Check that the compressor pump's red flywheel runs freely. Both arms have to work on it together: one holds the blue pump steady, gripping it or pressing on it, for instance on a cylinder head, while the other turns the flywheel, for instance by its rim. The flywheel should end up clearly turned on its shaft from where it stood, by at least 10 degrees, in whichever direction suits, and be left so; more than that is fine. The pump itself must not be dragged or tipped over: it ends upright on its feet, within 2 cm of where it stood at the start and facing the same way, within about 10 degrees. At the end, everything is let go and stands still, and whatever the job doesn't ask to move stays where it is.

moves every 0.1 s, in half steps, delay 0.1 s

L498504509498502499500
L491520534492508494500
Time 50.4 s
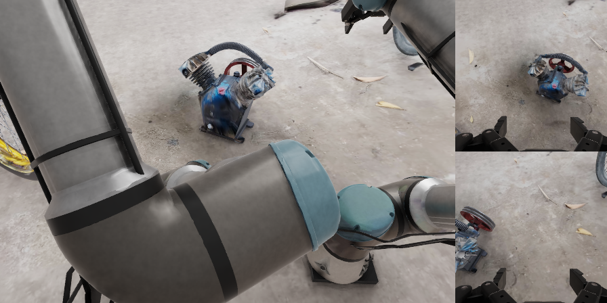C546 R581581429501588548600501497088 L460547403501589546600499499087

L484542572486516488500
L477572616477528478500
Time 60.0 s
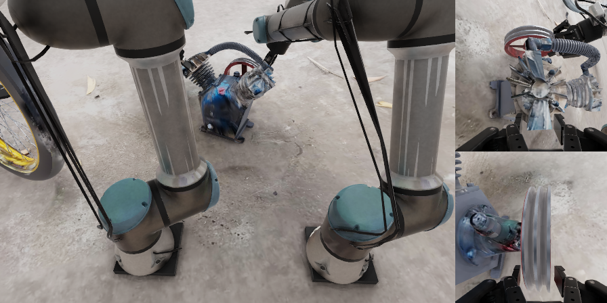C546 R526653494461592498535517592051 L461628464573568493562430465047

L502500499500500500472
L500500500500500500486
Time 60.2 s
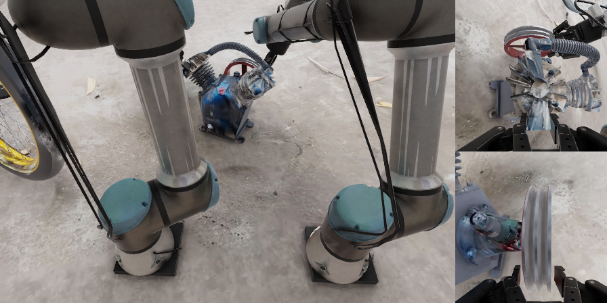C546 R526654494461592498535517592051 L461628464573568493562430465034

L500500500500500500485
L500500500500500500485
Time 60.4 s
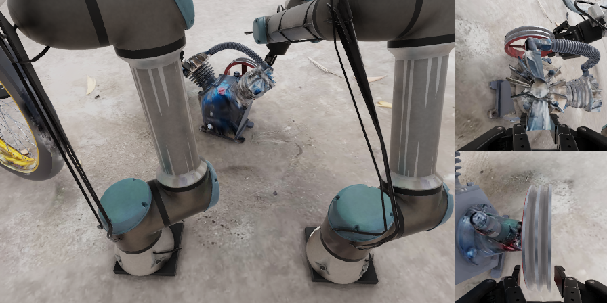C546 R526654494461592498535517592051 L461628464573568493562430465034

R499496502501500502471
R499494502501500502471
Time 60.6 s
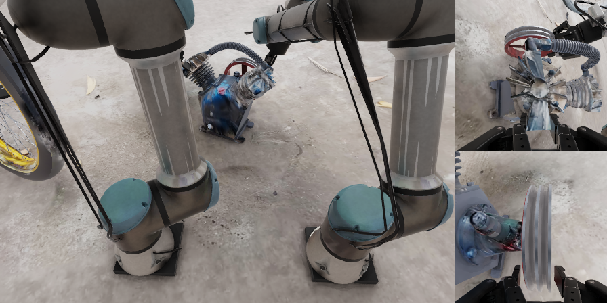C546 R526654494461592498535517592051 L461628464573568493562430465034

R497492503501500502471
R495490506
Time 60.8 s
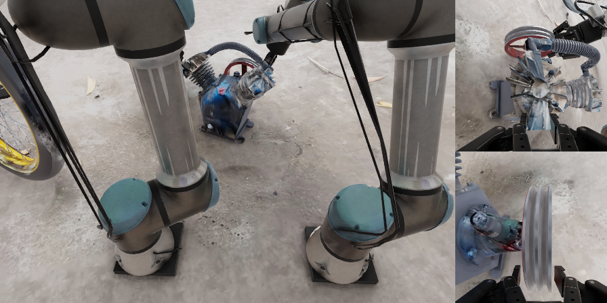C546 R526653494460592498535517592037 L461628464573568493562430465034

R494486506500500500485
R492482507500500500486
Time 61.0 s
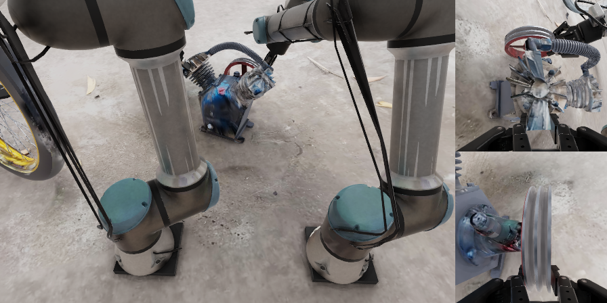C546 R525653494460592498535517592037 L461628464573568493562430465034

R488480508500500500486
R486478508
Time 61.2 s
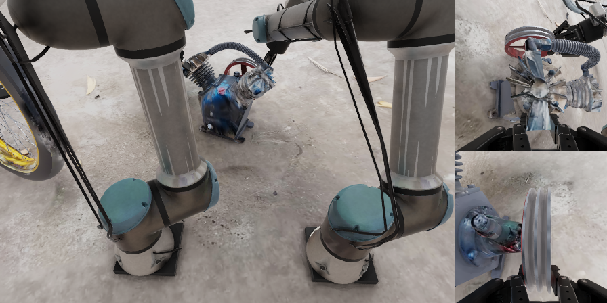C546 R525652494461592498535517592037 L461628464573568493562430465034

R484478509
R482478510
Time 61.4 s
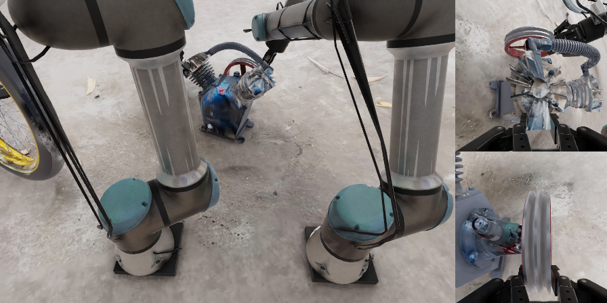C546 R524651495461592498535517592037 L461628464573568493562430465034

R480478510
R480478510
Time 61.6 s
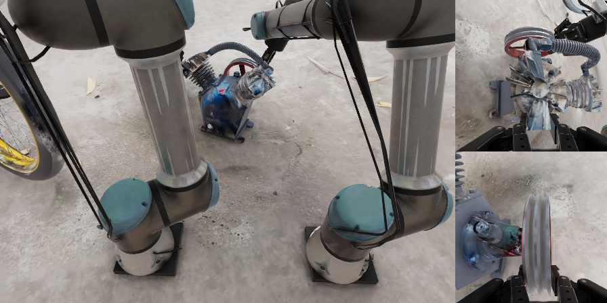C546 R524650495461592498535517592037 L461628464573568493562430465034

R478480511
R478482511
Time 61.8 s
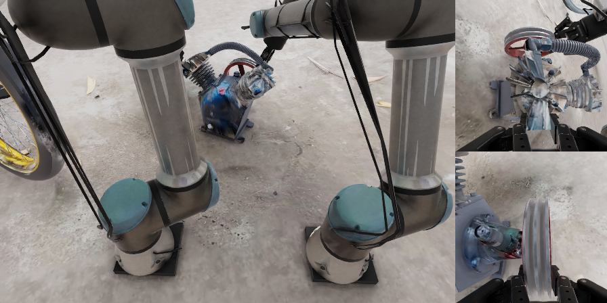C546 R523649496461592498535517592037 L461628464573568493562430465034

R480484510
R482486510
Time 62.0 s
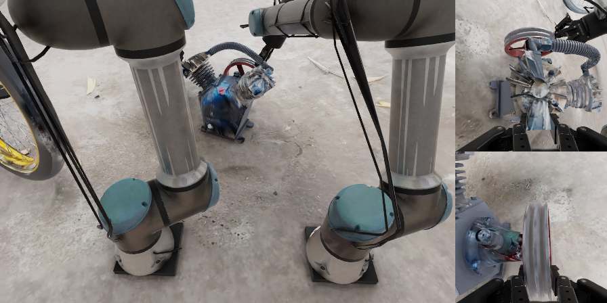C546 R521648496461592498535517592037 L461628464573568493562430465034

R486490508
R487490506
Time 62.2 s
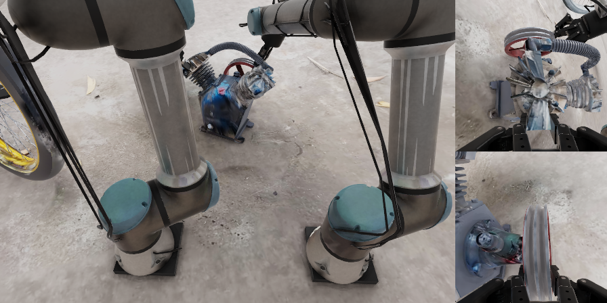C546 R521647497461592498535517592037 L461628464573568493562430465034

R489492505
R489492505
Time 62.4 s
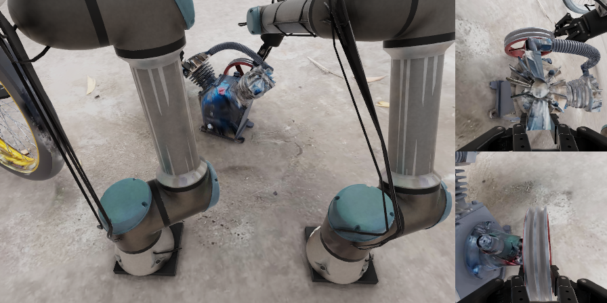C546 R520647497461592498535517592037 L461628464573568493562430465034

R489494505
R489494505
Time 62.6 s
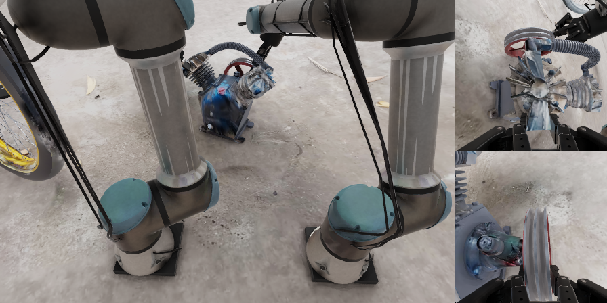C546 R520647497461592498535517592036 L461628464573568493562430465034

R489494505
R489494505
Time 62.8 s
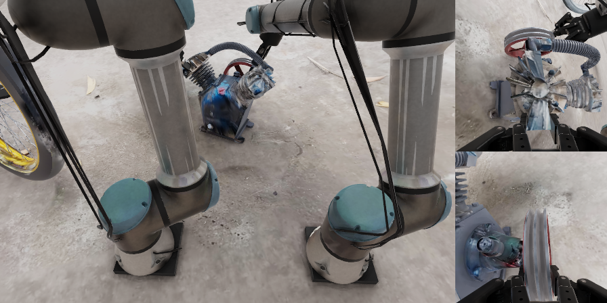C546 R519647498461592498535517592036 L461628464573568493562430465034

R491494505
R491494505
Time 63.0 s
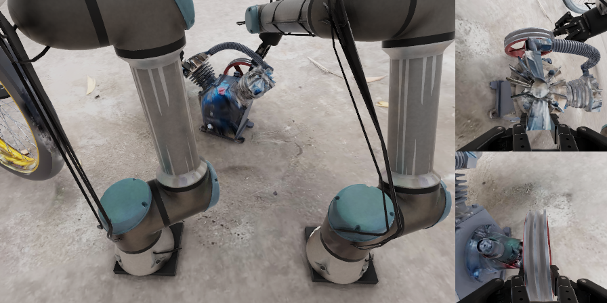C546 R519646498461592498535517592036 L461628464573568493562430465034

R491494505
R491494505
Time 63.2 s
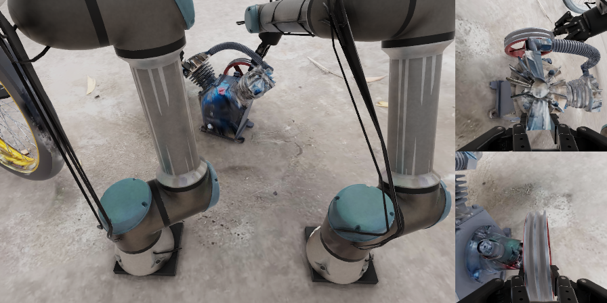C546 R518646498461592498535517592036 L461628464573568493562430465034

R491494505
R493496504500500500535
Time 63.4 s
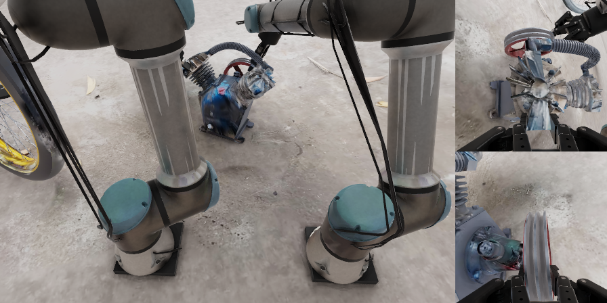C546 R518646498461592498535517592036 L461628464573568493562430465034

R493496504500500500535
R495496504500500500535
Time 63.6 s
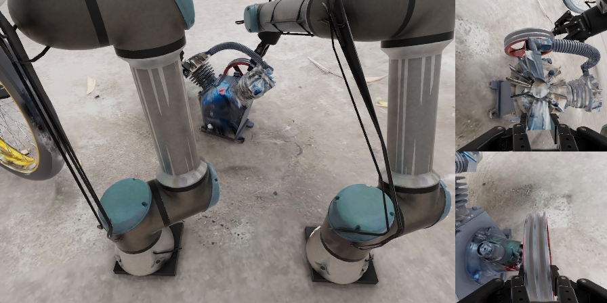C546 R518646498461592498535517592036 L461628464573568493562430465034

R497496503501500502535
R498500501500500500524
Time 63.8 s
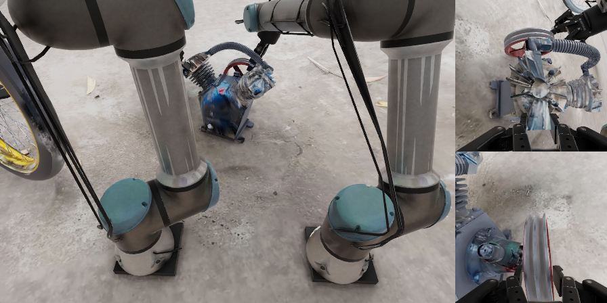C546 R517645498461592498535517592063 L461628464573568493562430465034

R498500501500500500508
hold
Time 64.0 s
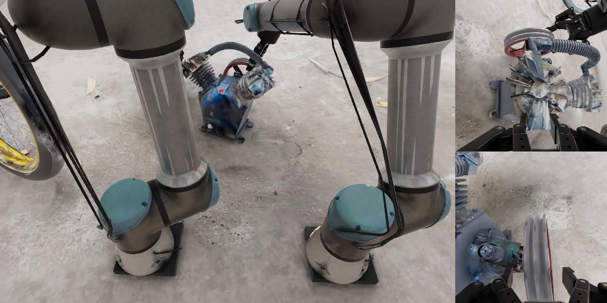C546 R517645498460592498535517592071 L461628464573568493562430465034

hold
L500500500500500500540
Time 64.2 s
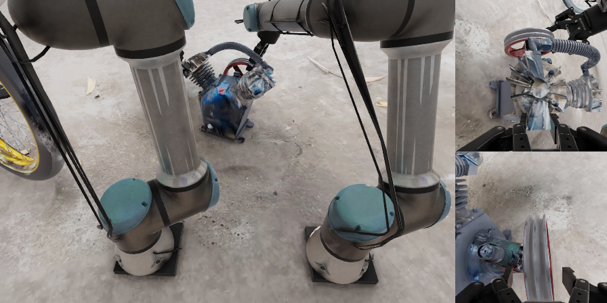C546 R517645498460592498535517592071 L461628464573568493562430465034

L500500500500500500540
L500500500500500500540
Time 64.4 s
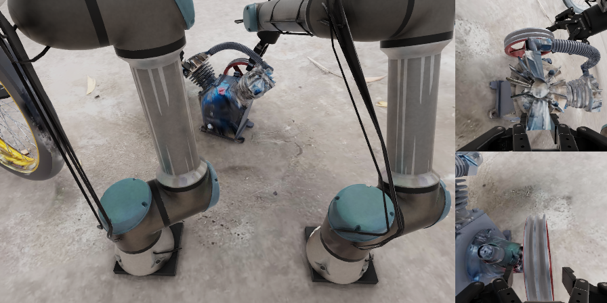C546 R517645499460592498535517592071 L461628464573568493562430465034

L500500500500500500540
L500500500500500500540
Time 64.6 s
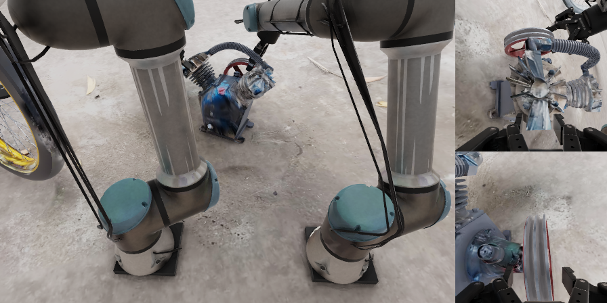C546 R517645499461592498535517592071 L461628464573568493562430465062

L500500500500500500525
R506490500 L492492500500500500513
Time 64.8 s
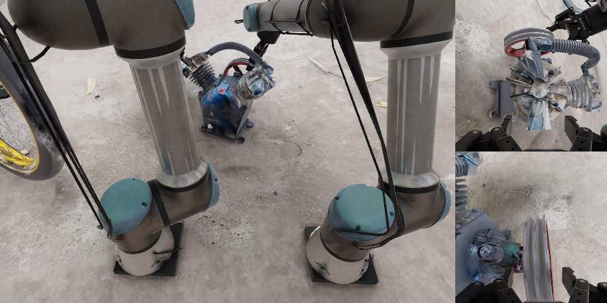C546 R517645499461592498535517592071 L461628464573568493562430465074

R511478501 L482484501500500500513
R521454500500500500509 L461466503
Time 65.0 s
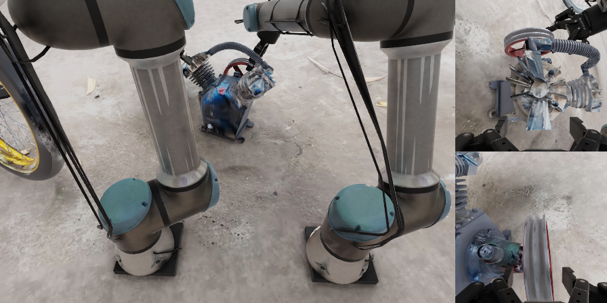C546 R517645498461592498535517592071 L461628464573568493562430465087

R532428501500500500509 L443448505
R539412503500500500518 L429436507
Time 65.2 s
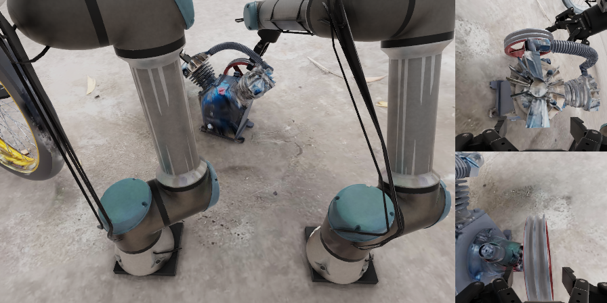C546 R518642499461592498535517592071 L459626464573568493562430465087

R544400501501500502518 L421430507
R540410502501500502510 L429436507
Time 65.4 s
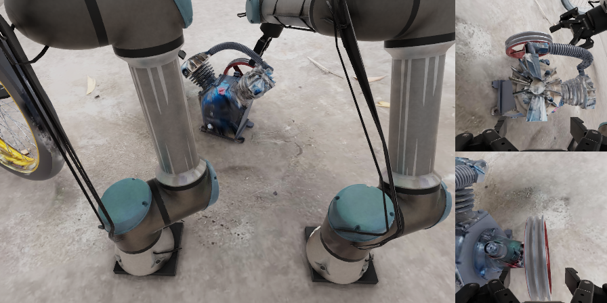C546 R521637499461592498535517592080 L454622465573568493562430465087

R536420502501500502509 L437444507
R525444501 L455462503
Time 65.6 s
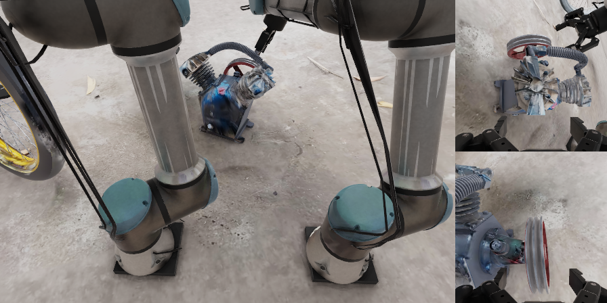C546 R523632499460592498535518592088 L450618465573568493562430465087

R516462499 L471476502
R510478499 L482488501
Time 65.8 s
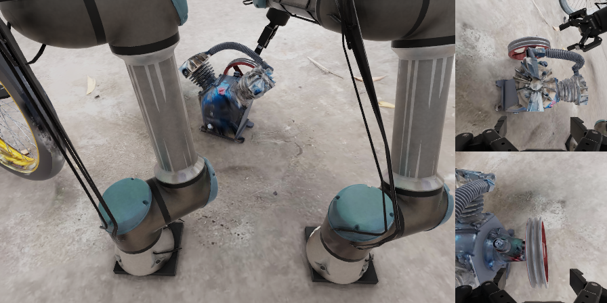C546 R524629499460592498535518592088 L448616465573568493562430465087

R506488500 L490494501
R504492501 L494498500
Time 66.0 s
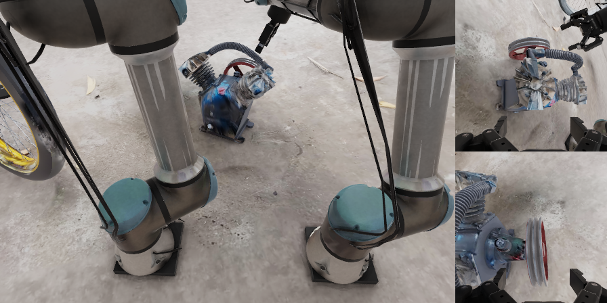C546 R525628499460592498535518592088 L447615465573568493562430465087

R502494499 L496500501
R502496499
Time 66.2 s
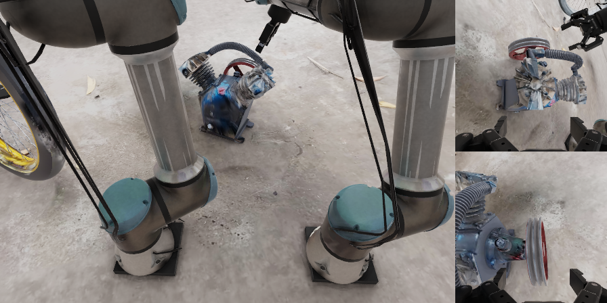C546 R525628499460592498535518592088 L447615465573568493562430465087

hold
hold
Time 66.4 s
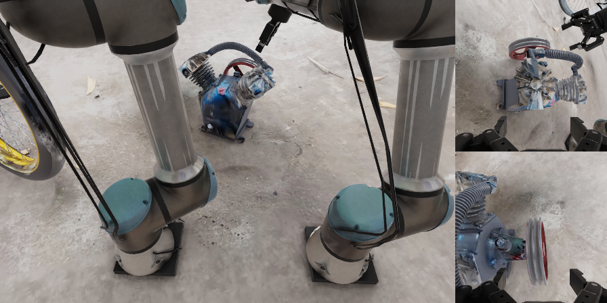C546 R525627499460592498535518592088 L446615466573568493562430465087

hold
hold
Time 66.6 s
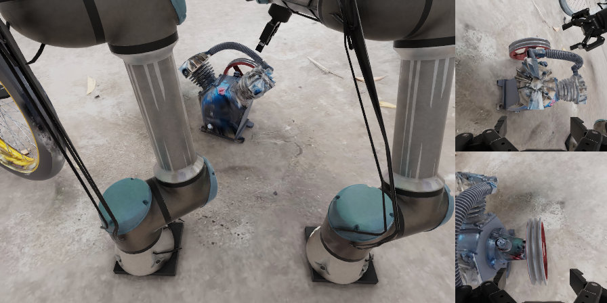C546 R525627499460592498535517592088 L446615466573568493562430465087

hold
hold
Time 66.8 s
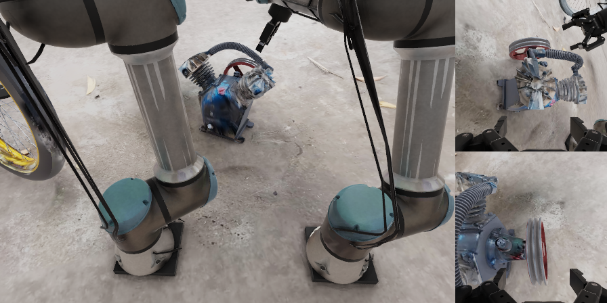C546 R525627499460592498535517592088 L446615466573568493562430465087

hold
hold
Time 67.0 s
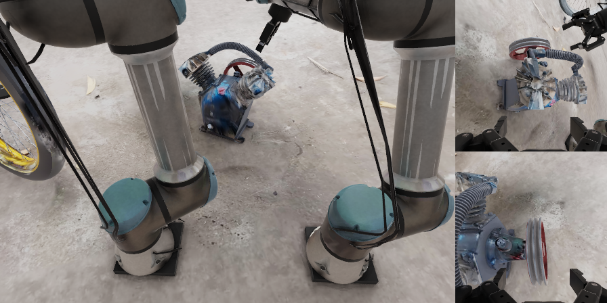C546 R525627499460592498535517592088 L446615466573568493562430465087

hold
hold
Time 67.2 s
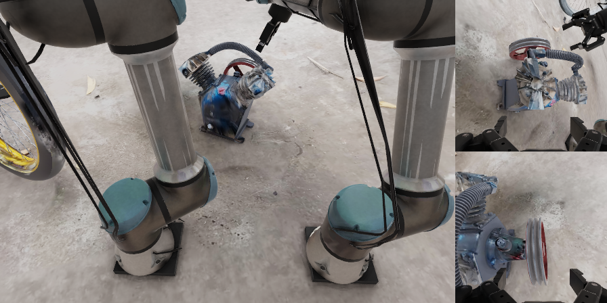C546 R525627499460592498535517592088 L446615466573568493562430465087

hold
hold
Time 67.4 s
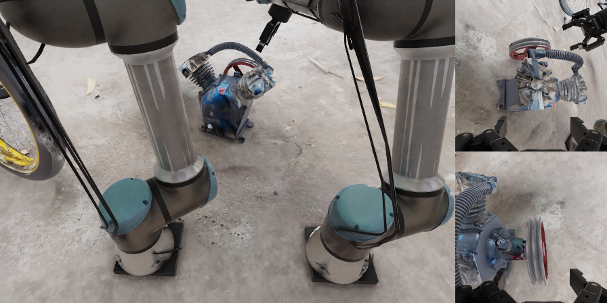C546 R525627499460592498535517592088 L446615466573568493562430465087

hold
hold
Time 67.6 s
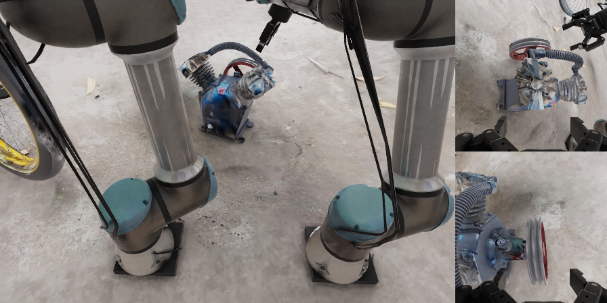C546 R525627499460592498535517592088 L446615466573568493562430465087

done
